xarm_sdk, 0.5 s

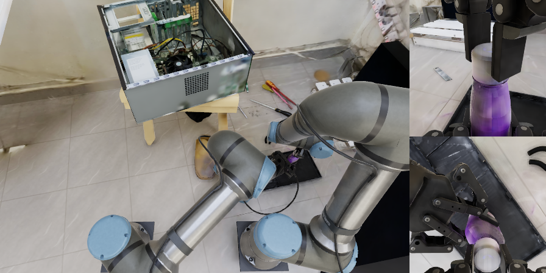R 400 -463 174, 0 0 -100, 92 -40 0, 30. L 399 -462 96, 48 -79 -38, -85 -52 0, 37. Camera -113 -17 1182, 51 -2 -86, -1 -100 2
right.set_servo_cartesian([400.1, -463.1, 174.0, -179.9, 0.3, 66.3])
right.set_gripper_position(291)
left.set_servo_cartesian([398.9, -462.2, 96.2, 179.8, -67.9, -58.5])
left.set_gripper_position(358)

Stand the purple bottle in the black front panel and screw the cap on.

right.set_servo_cartesian([400.6, -463.7, 173.5, -180.0, 0.4, 8.3])
right.set_gripper_position(5)
left.set_servo_cartesian([398.9, -462.2, 96.6, 179.7, -68.0, -58.3])
left.set_gripper_position(0)
